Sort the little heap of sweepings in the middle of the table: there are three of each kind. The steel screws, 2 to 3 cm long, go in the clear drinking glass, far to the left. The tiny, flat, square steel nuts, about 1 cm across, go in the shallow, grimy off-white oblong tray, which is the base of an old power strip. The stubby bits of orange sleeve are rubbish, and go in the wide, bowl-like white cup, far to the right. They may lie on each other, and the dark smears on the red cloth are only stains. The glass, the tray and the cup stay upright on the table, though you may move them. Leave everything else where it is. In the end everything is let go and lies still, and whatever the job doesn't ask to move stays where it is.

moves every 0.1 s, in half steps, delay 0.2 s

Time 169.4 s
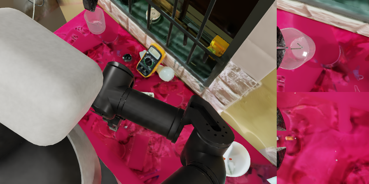C569 R482728304500600500542500591027e535633267 L453705418500600500452500412002e389607377

R497522498498500499484 L500550497
R498522496498500499488 L497564495
R498518496 L495564496
R498514499e500486510 L495562496
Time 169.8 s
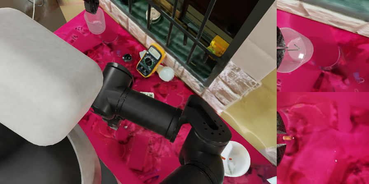C569 R482730304500600500542500591015e535633268 L454711418500600501452501412002e391609377

R500512497e503482512 L497562495
R509508502 L495544496
R506506502 L495524496
R502504501500500500488 L498508499500498500514
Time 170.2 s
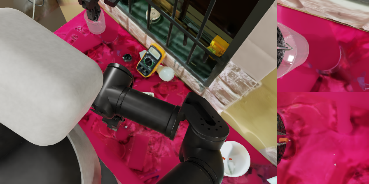C569 R481733304500600499542500591012e534632269 L454722418500600500452500412002e394613377

R502500501500500500488 L500504497498498499507
R502500501500500500494 L501502498498500499505
hold
hold
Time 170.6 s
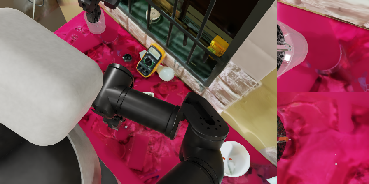C569 R481734304500600500542500591005e534632269 L453724418500600500452500412008e395614377

hold
R500488500 L498482499
R500476500 L500462500
R511450499e522464505 L502440504
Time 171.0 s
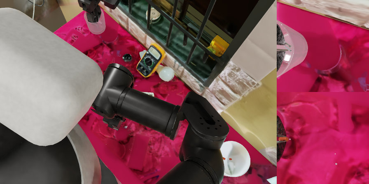C569 R481733304500600499542501591005e535631269 L453724417500600499452499412008e395614377

R527432495e536446500 L502428504
R548426497 L502424504e472484496
R559428490 L505424504e475486496
R538456494 L504458501
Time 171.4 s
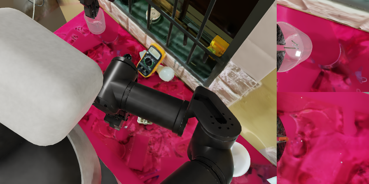C569 R485723302500600499542501591005e539625269 L453712417499600499452499412008e391610377

R513484503e511474499 L503486502
Re502486504
hold
hold
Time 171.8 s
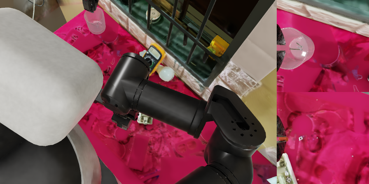C569 R491716301500600499542501591005e544618267 L454705418500600500452500412008e389608376

hold
hold
R522500492 L507500472500496500520
R542498485 L516500444500492500520
R559496480500504497496 L524500427500492500515
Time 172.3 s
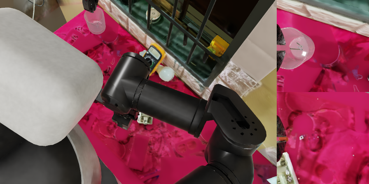C569 R491716301500600500542500591005e545616266 L453705417500600500453500412010e389608376

R556496481e532446472 L524502427500494500506
R556498481e532442472 L528504425498494499500
R565496480500502497496 L525506426498494499500
R560496479 L526506429500494500500
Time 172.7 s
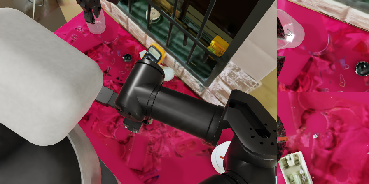C569 R501716297500600500544500590005e551609261 L457705404500600500459500409027e389609376

R556496481 L524508427500492500500
R556496481500502500496 L527510427498494499500
R557496479 L527512427498494499500
R556496478498504499496 L526516429498492499500
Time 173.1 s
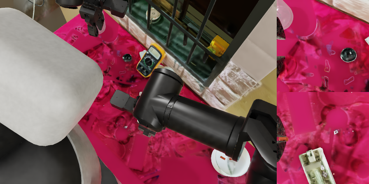C569 R512715294500600500544500590005e557602253 L461707390499600501466501406028e394613376

R556496478 L527518427497492498500
R555496479 L526518429497492498500
R557496479500504500496 L525512439500490500500e551490510
R555494479 L526514434502490501500e552504502
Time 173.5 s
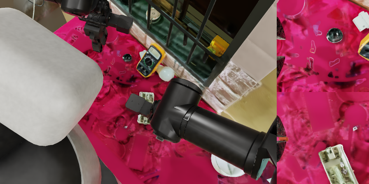C569 R523714290500600500546500589005e560596245 L465710375500600499471499404028e400620375

R556494478 L528516433502490501500
R556494481 L524518430500490500500
R557494479498504499496e507490452 L523520429497490500500
R559494480e507492452 L520518432497490500500e531502499
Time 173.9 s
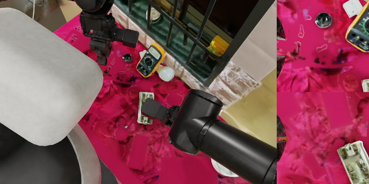C569 R532714287499600500547500589005e562591237 L469713365500600501476501403028e407621376

R553494481 L519518431499492502500e532494502
R556492481500504500496 L515514438502492501500
R556494481 L518514432500492500500
R556494481501504498496 L516514431499492502500
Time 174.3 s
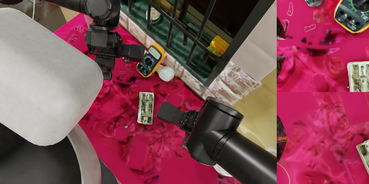C569 R544712283499600500548501588005e563589228 L474716349500600500485500401028e414624375

R555496479 L515514426499494502500
R557496479498504499496 L517514427499494502500
R557496479 L518514425497492500500
R558496482500504500496e498506463 L519514428500492500500
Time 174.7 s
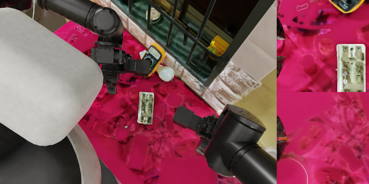C569 R555711279500600500549500587005e563586220 L478718336500600501491501400028e420627372

R556498481e498510460 L517514427499492502500
R553500481 L517514424497494500500
R552500480500504500496 L517516427497492500500
R534500486 L506510454e526504490
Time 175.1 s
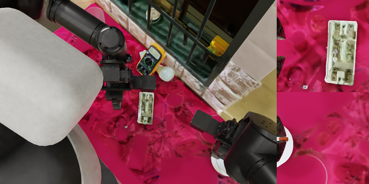C569 R566711276500600500550500586005e563587214 L482721322500600501498501400028e426632368

R531498489 L507510459e529498492
R530498488 L513510464503498500500
R537498486 L512512456
R519500492 L504510472
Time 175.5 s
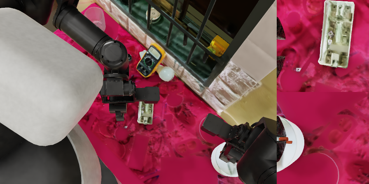C569 R573711273500600500551500586005e563587212 L485723312500600500501500400028e431635366

R518500494 L503508480e521492496
R516500492 L505510481e524488499
R517500491 L506508482
R513500493 L504508485
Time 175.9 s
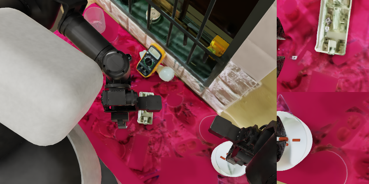C569 R578710272500600500551500586005e563587210 L486725306500600500502500400028e435636363

R512500494 L504506488
R511500496 L503506487
R508500496 L503506487e518488499
R509500495 L503506490e520484500
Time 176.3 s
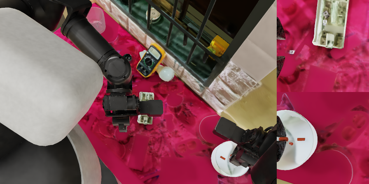C569 R581711271500600500552500586005e563587210 L487726303500600500502500400028e438636362

R508500493 L503504492
R507500495 L502504491
L501502496
hold
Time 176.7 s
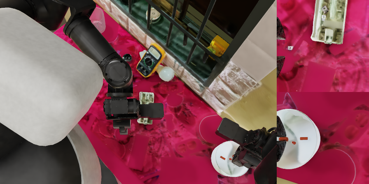C569 R582710270500600500552500586005e563587209 L488727301500600500502500400028e441634362

hold
hold
R500522497 L502514501499506502485
R501542498 L504526501499514502485
R496554499 L505526504502510501489
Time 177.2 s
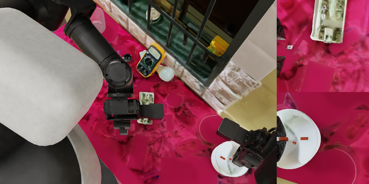C569 R583711270500600500552500586005e563588210 L488727301500600500501500400026e441634361

R496554502 L503520502
R496554499 L500516500
R497552500 L497512500
R497536500 L498508499
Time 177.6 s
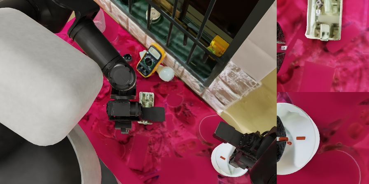C569 R583721270500600500552500586005e563592214 L489732302500600500496500400014e443635360

R497522500e500520500 L500508500
R498510503500502500524e499514494 L498506499500500500486
R497504500500502500524 L498502499500500500486
R499500502500500500519 L497502498498500499491
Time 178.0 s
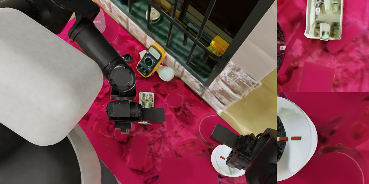C569 R583727270500600499552500586006e564597216 L489733302499600500496500400012e443636359

R497500500500500500508 L497502498498500499495
L497502498499500502495
L497502498499500502495
L497502498
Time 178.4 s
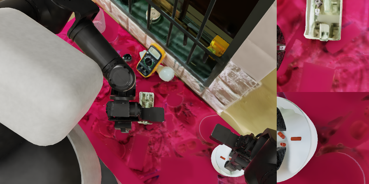C569 R583727270500600499552501585027e564597216 L489733302500600500496500400006e443636359

L497502498
R500484500 L497494498
R499466502 L497486498
R503448502 L501466506
R502440501 L504450514
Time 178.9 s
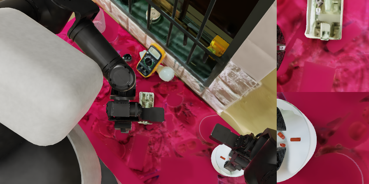C569 R582726270500600499552501585027e564596215 L488733301499600500496500400006e443635360

R503436502 L506446525
R503434502 L505448529
R504460501e495490473 L505470522
R502486501e497502485 L504490508
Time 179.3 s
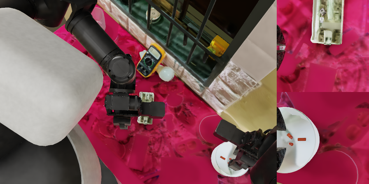C569 R582714270500600499552501585027e563591210 L488724304499600499496499400006e442632363

hold
hold
hold
hold
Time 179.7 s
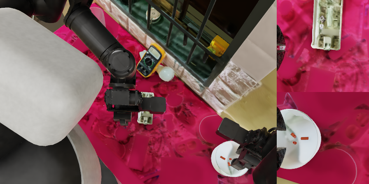C569 R582710270500600500552500585028e562590207 L488721306500600500496499400006e441629364

L518502519
L536506538
L550506552
L549506551
L545508546
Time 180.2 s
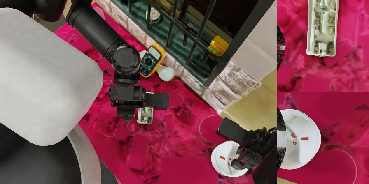C569 R582710270500600499552500585028e562590207 L492723311499600499495499400006e443628364

L540510539
L532510530
L524510524
L519510518
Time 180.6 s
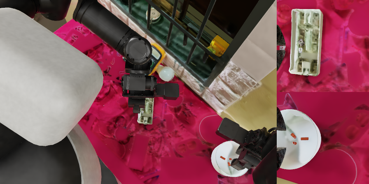C569 R582710270500600499552500585028e562590207 L500725319499600499495499400006e447626363

L514508514
L513508510e503510492
L511506509e502510494
L508506503
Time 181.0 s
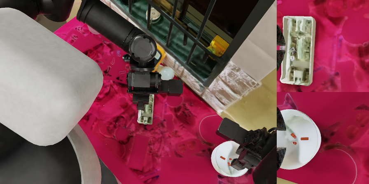C569 R582710270500600499552500585028e562590207 L503727323500600500495500400006e448626362

L509504505
L508506506
L508504503
L504502501500500500523
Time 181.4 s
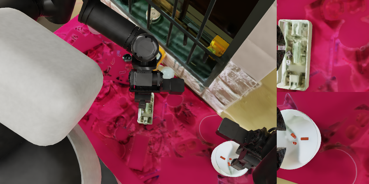C569 R582710270500600499552500585028e562590207 L505728324500600500496500400006e449627361

L501504498500500500523
L501502498500500500518
L501502498500500500507
hold
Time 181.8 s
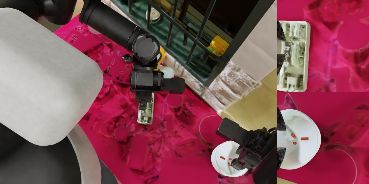C569 R582710270500600499552500585028e562590207 L505729325500600500496500400021e449627361

hold
hold
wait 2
R498476496500500500518 L494472495500500500518
R495450493500500500518 L489444491500500500518
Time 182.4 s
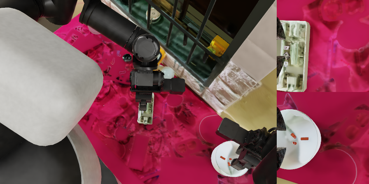C569 R582710270500600499552500585028e562590206 L505729325500600500496500400027e449626361

R494436495503500500513 L486430492500500497513
R491436493503500500505 L482432494501500498505
R495462496 L482450494
R500488503 L490468497e484494510
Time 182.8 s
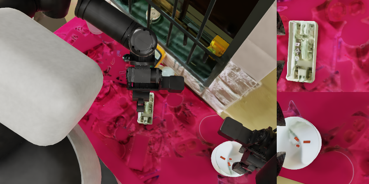C569 R580701268500600499552501585044e561587202 L502719323499600500496500400044e447624364

L493478499e485498509
L492482497
L494486498
L497486500
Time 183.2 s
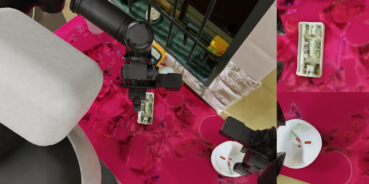C569 R580698268500600500552500585045e560586199 L500713322499600500496500400044e445622366

L497488500
L497488500
L497488500
L498490499
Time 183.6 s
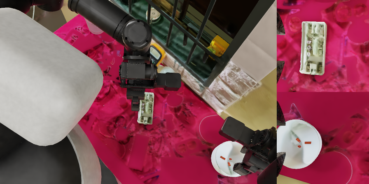C569 R580698268500600500552500585045e560586199 L498711321499600500495500400044e444621367

L500494500
L502496501e501486506
L500496503e501486506
L500496503
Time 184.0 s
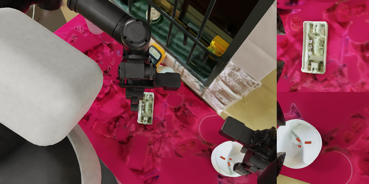C569 R580698268500600500552500585045e560586199 L498709321499600500496500400044e443620368

hold
hold
hold
hold
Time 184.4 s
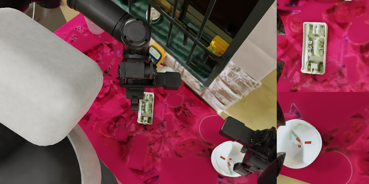C569 R580698268500600500552500585045e560586199 L498709321499600500496500400044e444619368

hold
hold
hold
hold
hold
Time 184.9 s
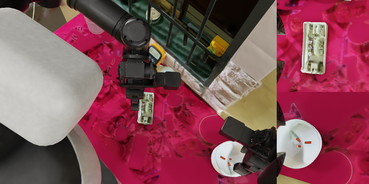C569 R580698268500600500552500585045e560586199 L498709321499600500496500400044e444619368

hold
hold
hold
hold
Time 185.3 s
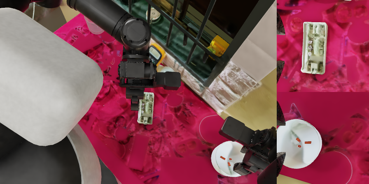C569 R580698268500600500552500585045e560586199 L498709321499600500496500400044e444619368

done
